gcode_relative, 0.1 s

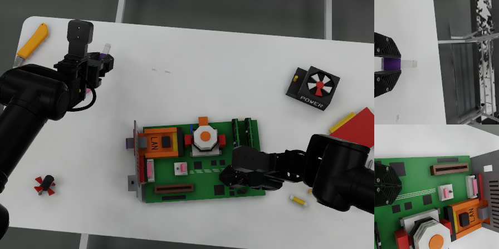R 361 -36 31, 0 57 -82, 100 0 0, 0. L 631 313 75, 63 -7 -77, -12 -99 0, 20. Camera 128 38 1158, 31 3 -95, 10 -99 0

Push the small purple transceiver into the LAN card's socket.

T2 G91 G1 X-1.9 Y1.0 Z-0.7 A0.1 B0.1 C-0.3 S7.6
